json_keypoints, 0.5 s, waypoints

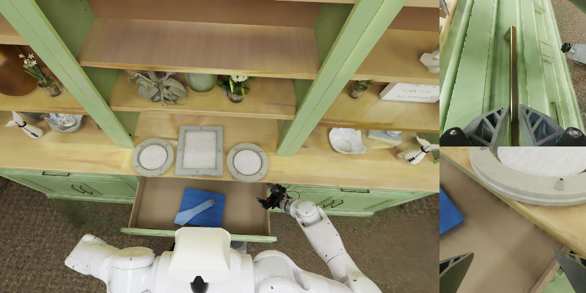R 372 -275 187, 51 49 -71, 69 -73 0, 87. L 131 111 70, 65 -65 -40, -52 2 -86, 9. Camera 41 -38 1353, 46 1 -89, 4 -100 1
{"right": {"points": [310.4, -333.7, 272.3, 335.1, -236.8, 187.3, 408.4, -314.1, 187.2]}, "left": {"points": [53.1, 189.0, 118.0, 123.3, 111.7, 57.1, 138.3, 111.2, 82.1]}}

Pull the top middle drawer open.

{"right": {"points": [310.5, -333.9, 272.2, 335.0, -236.9, 187.2, 408.5, -314.1, 187.2]}, "left": {"points": [37.5, 189.5, 119.1, 110.3, 111.7, 62.9, 120.5, 111.3, 80.1]}}
